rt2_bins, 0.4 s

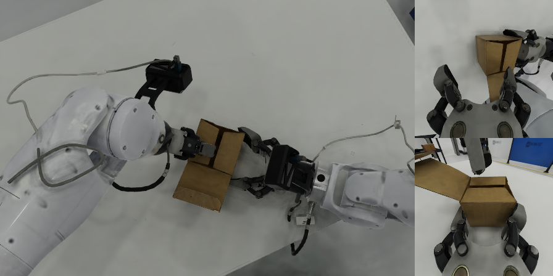R 370 -81 43, 68 73 -9, 73 -68 0, 92. L 420 -11 88, -7 -40 -92, -65 -68 34, 102. Camera 222 36 908, 22 -11 -97, -44 -90 0

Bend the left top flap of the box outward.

0 128 128 128 128 128 128 54 136 125 123 132 133 125 0
